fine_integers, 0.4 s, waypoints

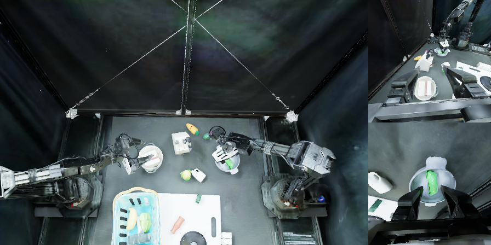R 169 -212 48, -3 -9 -100, 51 -86 6, 47. L 146 151 233, 40 -86 -30, -90 -44 6, 58. Camera -217 43 1210, 45 -4 -89, 0 -100 4
16888,-21215,4837,29547,8069,-828,4668,14627,15090,23283,18127,-10806,12757,5820

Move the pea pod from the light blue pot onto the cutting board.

16596,-21780,3160,29410,8042,-1063,4616,14636,15086,23304,18120,-10808,12769,5820
